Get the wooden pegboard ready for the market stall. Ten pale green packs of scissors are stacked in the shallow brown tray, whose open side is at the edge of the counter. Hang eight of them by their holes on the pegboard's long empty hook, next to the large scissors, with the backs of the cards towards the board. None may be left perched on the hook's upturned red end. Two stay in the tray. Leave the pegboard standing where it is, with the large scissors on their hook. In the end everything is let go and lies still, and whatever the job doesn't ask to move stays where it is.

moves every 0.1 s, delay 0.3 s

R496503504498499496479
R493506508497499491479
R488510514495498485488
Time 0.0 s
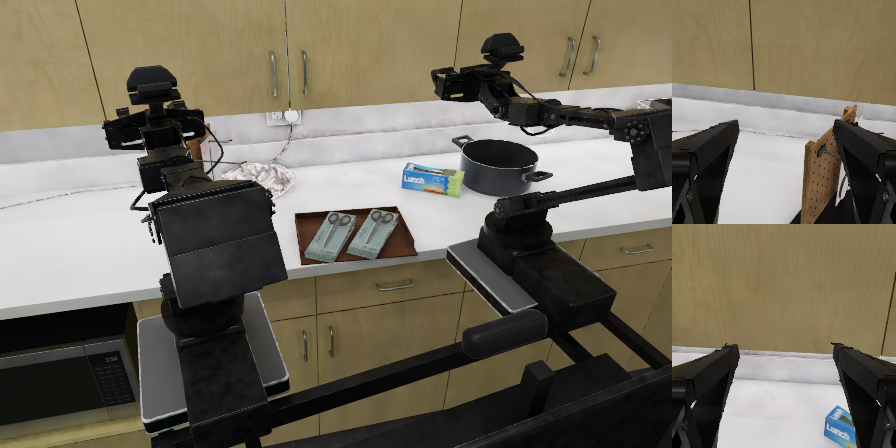C531 R561567516468492594595499532065 L418570459457495590590501543065

R484510517494496483500
R482511518494495482500
R482511518495495481500
R481512517495494480500
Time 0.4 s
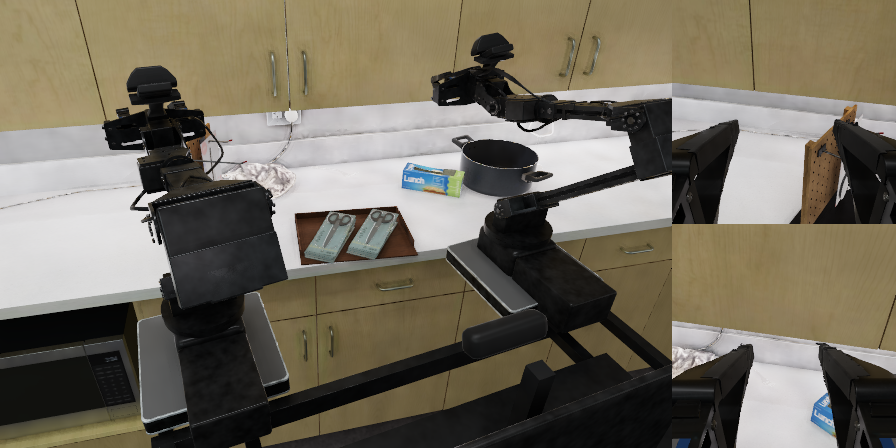C531 R558571519466501594593487534045 L418570459457495590590501543065

R480511517495493481500
R480513516495493482500
R481513515495492482500
R481513513496492482500
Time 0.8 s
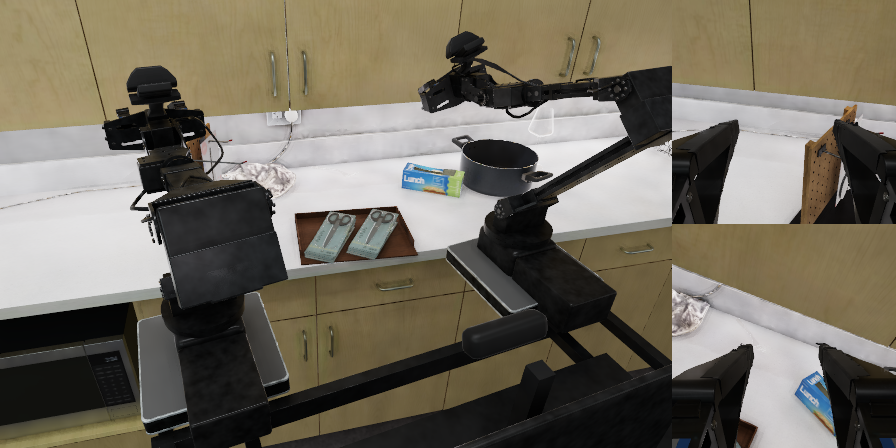C531 R552578524462518591585467542045 L418570459457495590590501543065

R481513513496491482500
R480514512496490482500
R480515511496489482500
R480515510496489483500
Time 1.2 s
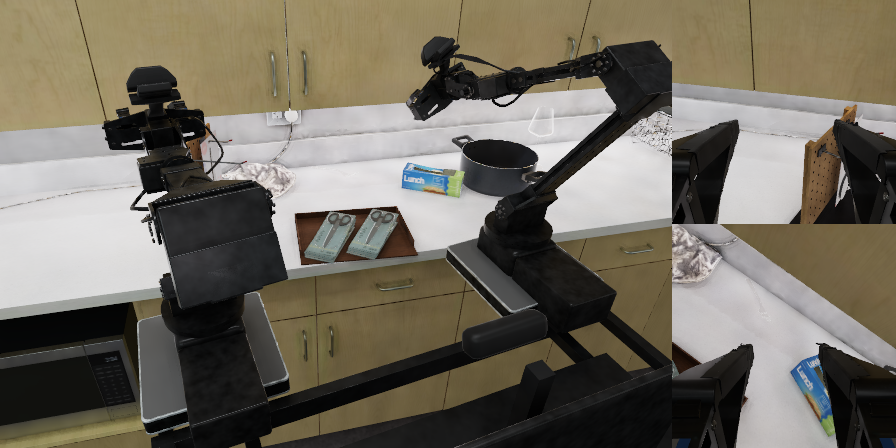C531 R546586529460534585570452553045 L418570459457495590590501543065

R480515509496489485500
R481515509496489486500
R480516508495489486500
R481516507495488486500
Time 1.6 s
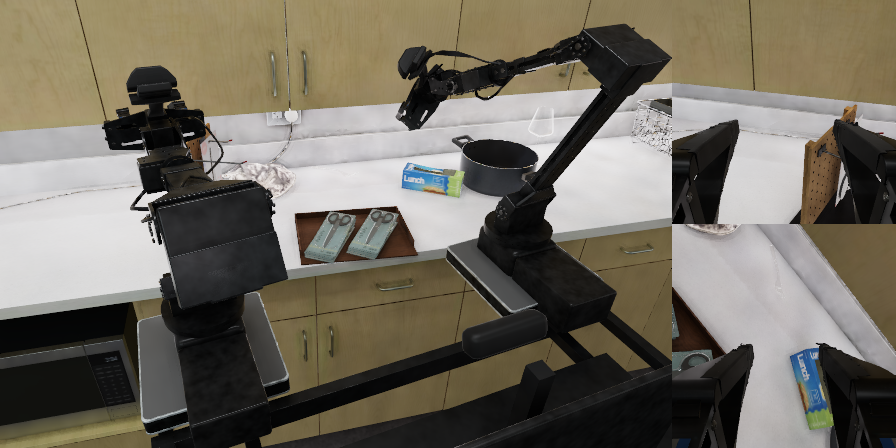C531 R540595532460549577547439564045 L418570459457495590590501543065

R480516506496487486500
R480517505496487487500
R480517504496487487500
R481517503496487487500
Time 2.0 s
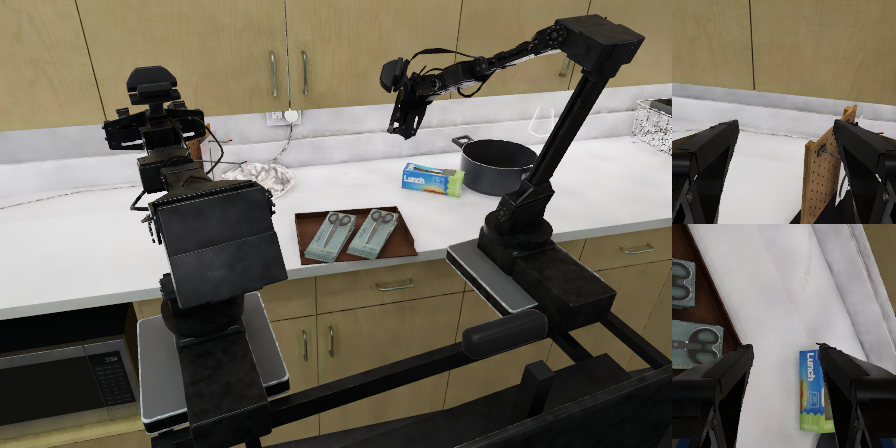C531 R534603534460561568526436573045 L418570459457495590590501543065

R481518502497486487500
R482518501497485487500
R481517501497484487500
R482517500496485488500
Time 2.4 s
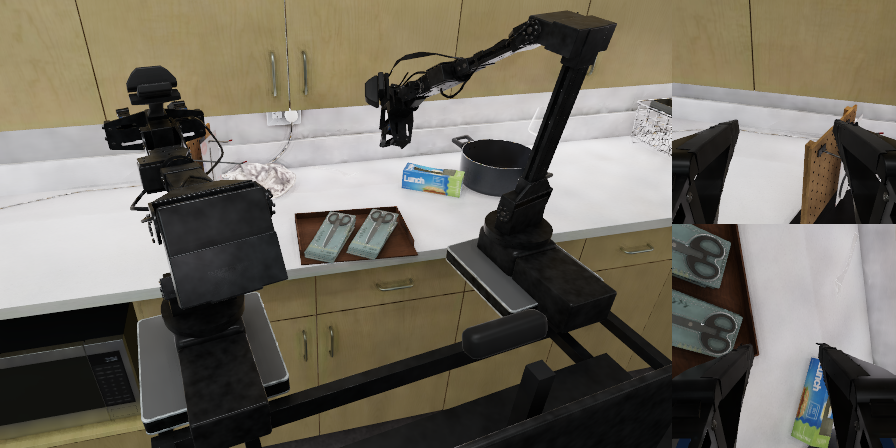C531 R528613534463574556498439579045 L418570459457495590590501543065

R482517500496485488500
R483518499496484489500
R484519498496483489500
R484519496496484490500
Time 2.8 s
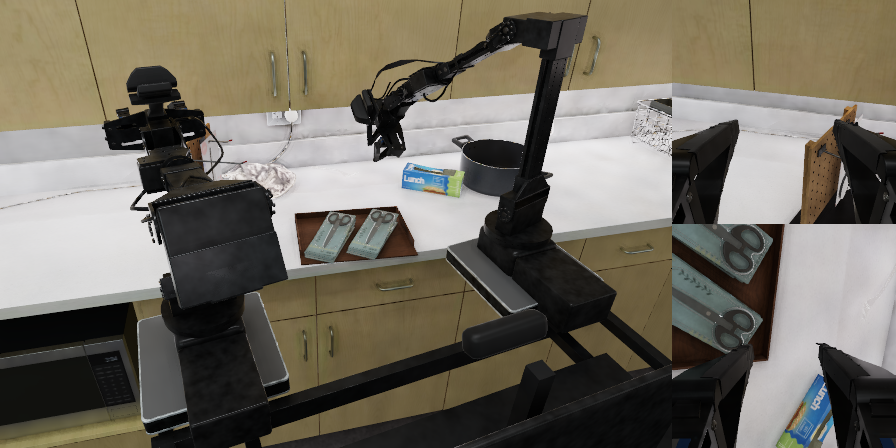C531 R523623533467584544471447580045 L418570459457495590590501543065

R483519495496484490500
R484518495496483490500
R484518494495483491500
R486518494495483491500
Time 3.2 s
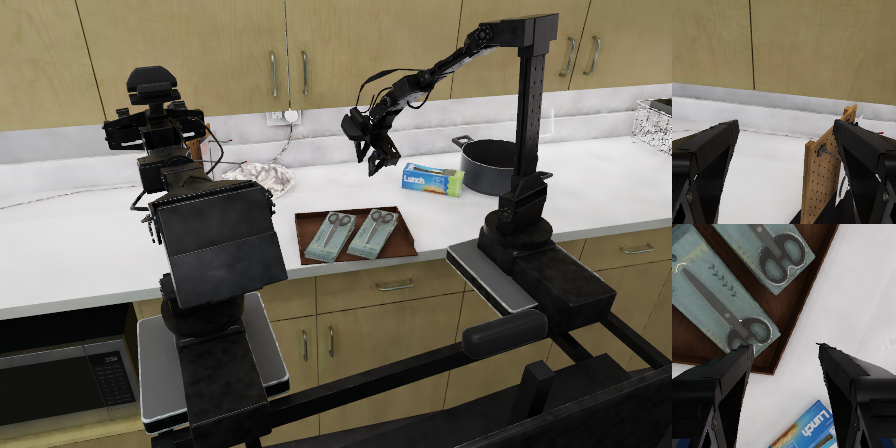C531 R519632532473590533449457575045 L418570459457496590590501543065

R486518493495483492500
R486519491494482492500
R487517492494483493500
R489508495496489496500
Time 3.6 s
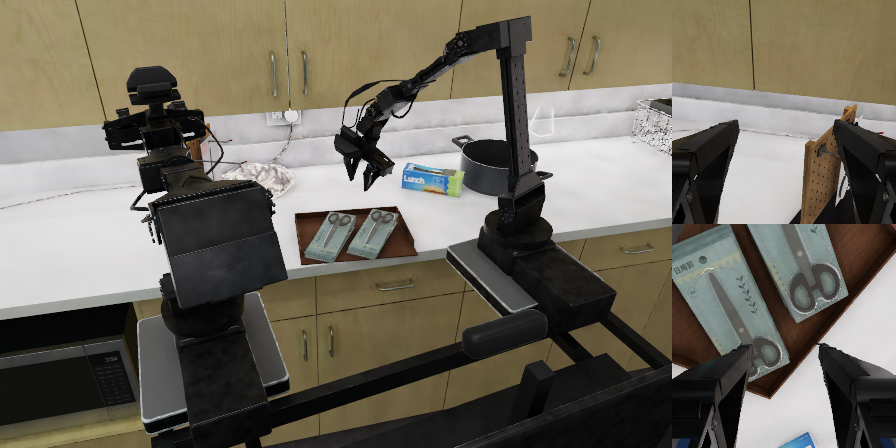C531 R515644528481596519426473562045 L418570459457496590590501543065

R491505496497491497500
R492504497498492497500
R492504496498491497500
R492501497498492498500
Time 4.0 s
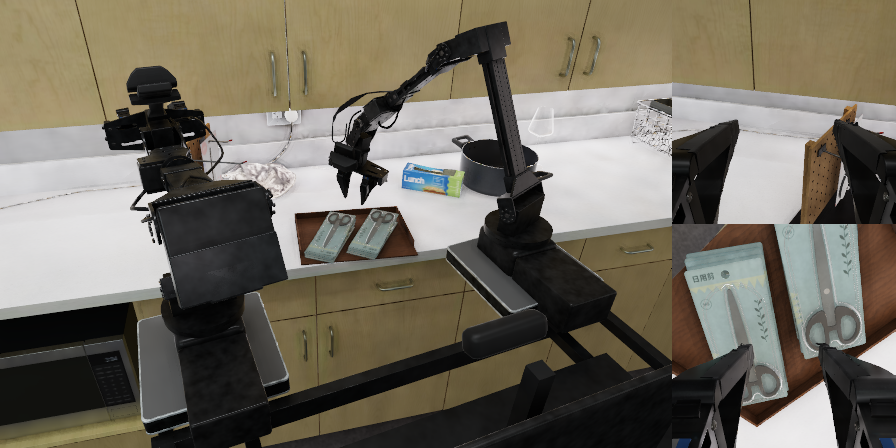C531 R512652525488599509414485548045 L418570459457496590590501543065

R494498499499495499500
R494497500499496500500
R493496500499496500500
R493497499499496500500
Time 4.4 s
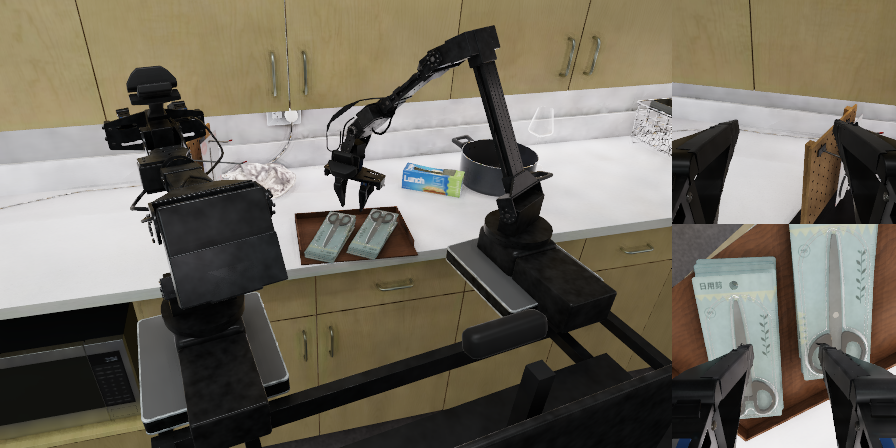C531 R511657523492600504409492540045 L418570459457496590590501543065

R494497498499496500500
R494496499500496500500
R494493501
R495491503
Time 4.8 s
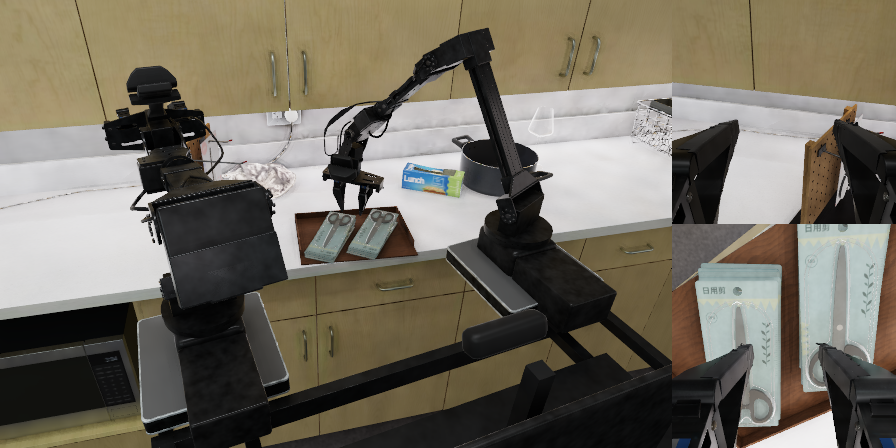C531 R511659522495600501407495535045 L418570459457496590590501543065

R495490504
R495490504
R495490503
R496490503
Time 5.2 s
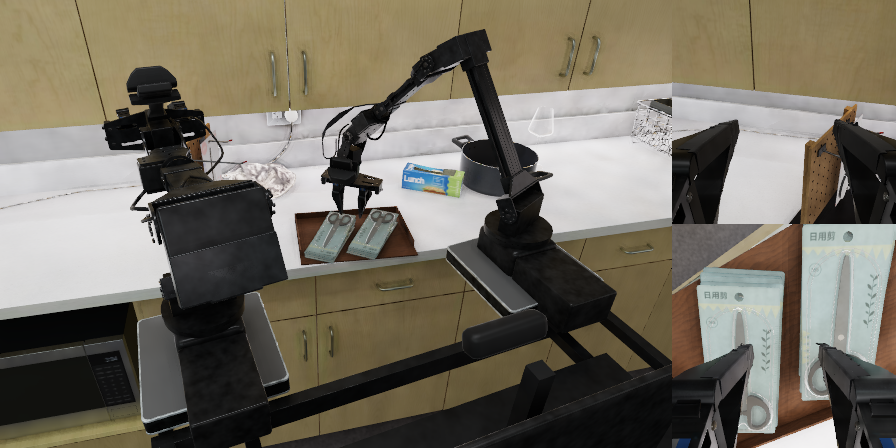C531 R510660521496600500406496533045 L418570459457496590590501543065

R496491503
R497492503
R497492502
R497494501
R499496501
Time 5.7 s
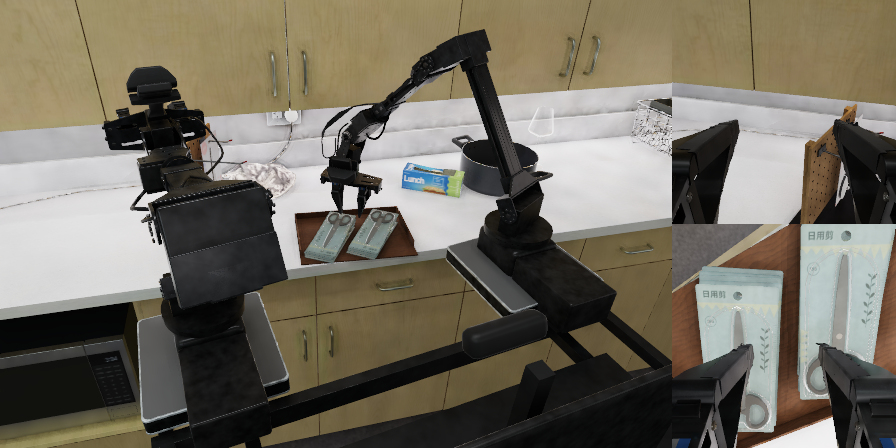C531 R510660521496600500405496532045 L418570459457496590590501543065

hold
hold
hold
hold
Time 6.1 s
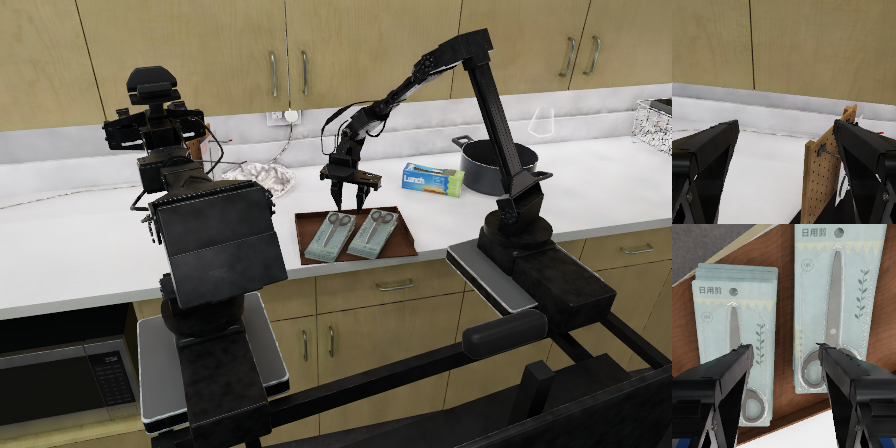C531 R509658521495600501405495532045 L418570459457496590590501543065

R492510503499500500490
R484520506499500500490
R481531507499500499494
R481537506
R483537506
R487534505
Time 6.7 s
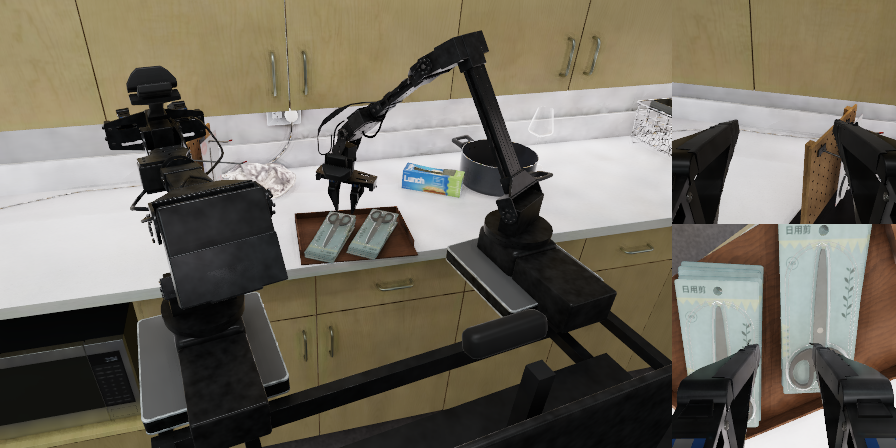C531 R506659523493600501406493532036 L418570459457496590590501543065

R490529504
R493525503
R496523502
R498519501
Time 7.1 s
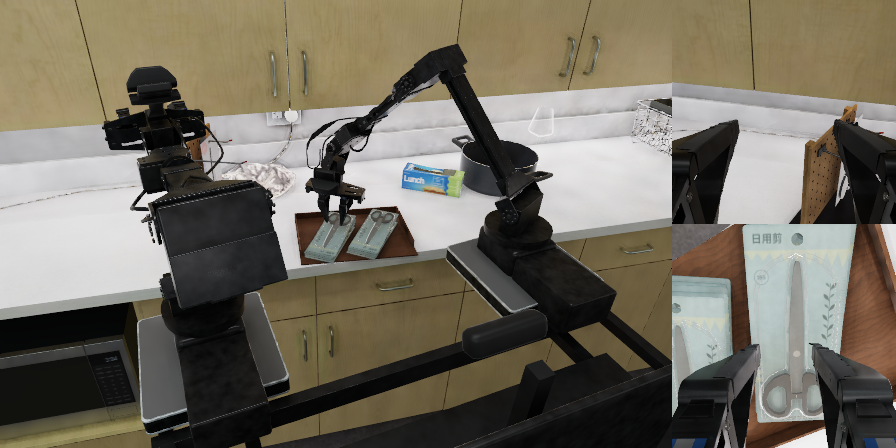C531 R499670526494600501405494531035 L418570459457496590590501543065

R500517500
R500516500499502500500
R502514499
R503513498
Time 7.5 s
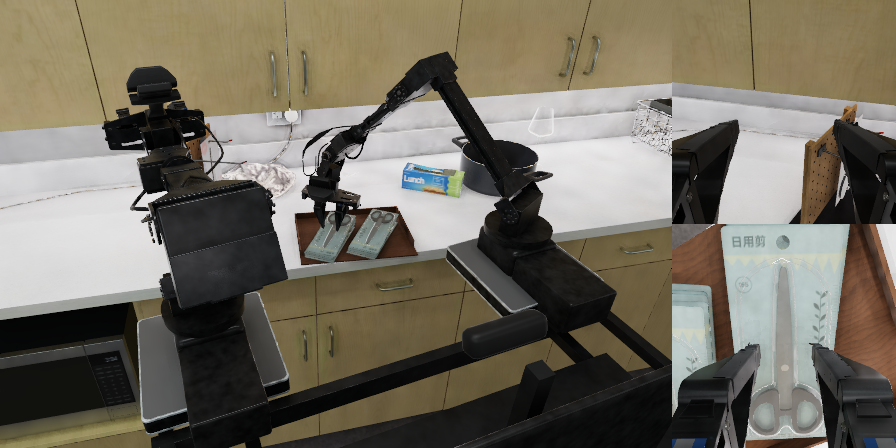C531 R497675527494600501405494531035 L418570459457496590590501543065

R504512498
R504514497
R504514497
R505513497
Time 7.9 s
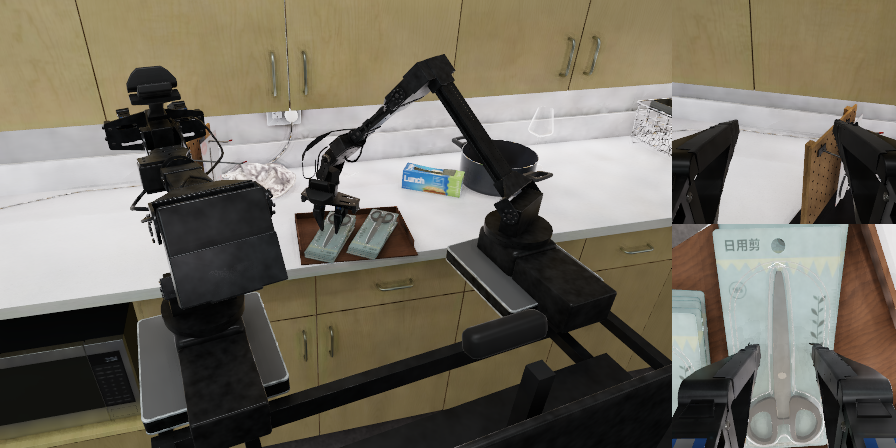C531 R496677527493600501406493532035 L418570459457496590590501543065

R504511497
R504509498
R505509497
R505509497
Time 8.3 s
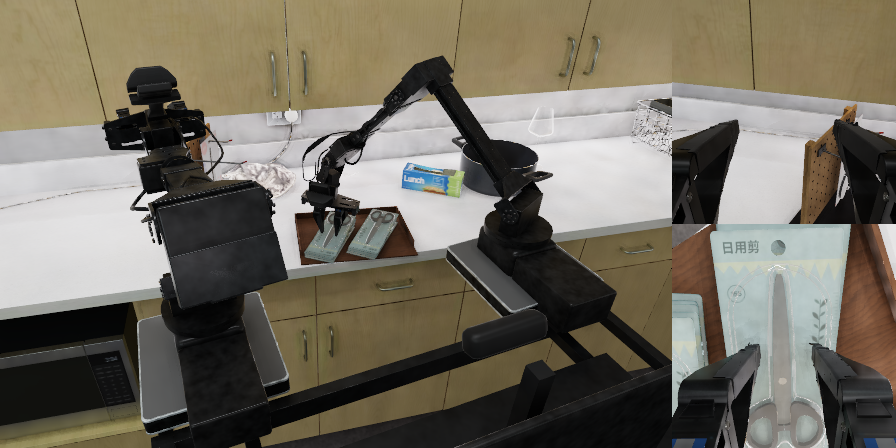C531 R496678527493600501406493532035 L418570459457496590590501543065

R504508497
R504506498
R503504499
R504505499
R503504499
